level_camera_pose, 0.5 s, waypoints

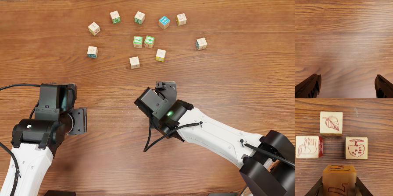R 55 844 250, 0 92 40, 100 -2 3, 29. L -210 769 215, -1 92 40, 100 0 3, 55. Camera 909, 0 94 33, 100 0 0
R514711312500592540600498503029 L447692304499592540600500503055

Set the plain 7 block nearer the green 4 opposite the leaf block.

R512720312500592540600499503018 L447692304499592540600500503056
